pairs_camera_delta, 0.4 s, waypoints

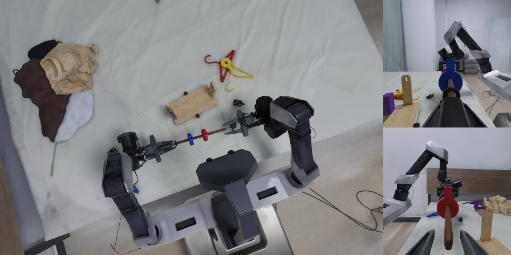R 146 6 1097, -95 30 7, -28 -95 15, 33. L -82 73 1085, 95 -26 18, 29 94 -15, 20. Camera 1302, 0 -15 -99

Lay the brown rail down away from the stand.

R: position x=-1 y=-1 z=+0 rotation rx=+0.4 ry=+0.1 rz=+0.0 grip=-33 | L: position x=+0 y=+0 z=+0 rotation rx=+0.0 ry=-0.1 rz=+0.0 grip=-20
